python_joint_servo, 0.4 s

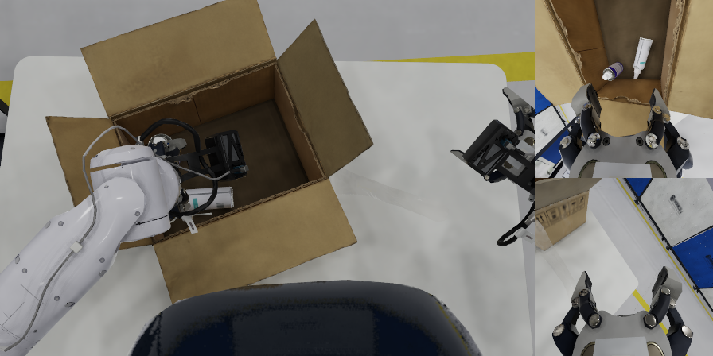R joints -59 -51 87 -89 -89 -37 4, 549 -319 260, 79 46 -41, 61 -61 51, 107. L joints 16 -57 -33 -91 53 -35 -77, 501 142 215, 35 -10 -93, -93 -18 -33, 87. Camera 247 17 1089, 27 -2 -96, -6 -100 0
right.servo_j([-1.036, -0.888, 1.521, -1.552, -1.558, -0.654, 0.073])
right.gripper.move(0.107)
left.servo_j([0.282, -0.995, -0.574, -1.593, 0.923, -0.604, -1.336])
left.gripper.move(0.087)

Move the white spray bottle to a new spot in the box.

left.servo_j([0.257, -0.948, -0.534, -1.672, 0.941, -0.555, -1.319])
left.gripper.move(0.097)
